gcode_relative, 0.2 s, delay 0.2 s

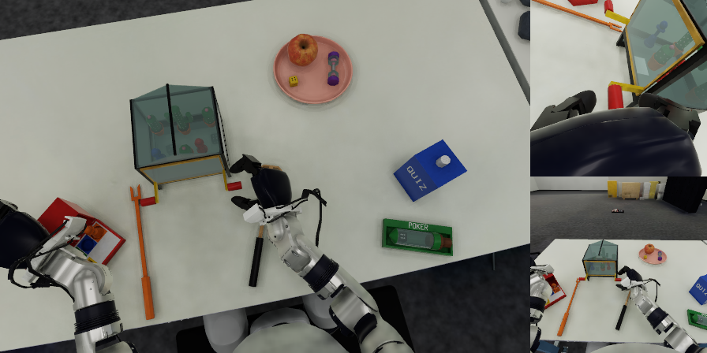R 390 34 66, 31 79 -52, 90 -8 42, 48, tips -21 55 132, -23 111 126, -47 35 52. L 370 422 134, 50 36 -79, 65 45 61, 48, tips 22 56 133, 20 109 132, 49 36 55. Camera 181 6 755, 30 -5 -95, -18 -98 0

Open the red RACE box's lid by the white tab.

T1 G91 G1 X0.0 Y0.0 Z0.0 A0.0 B0.0 C0.0 S44.3
T2 G91 G1 X3.5 Y2.9 Z7.3 A-0.3 B1.3 C-1.5 S44.2
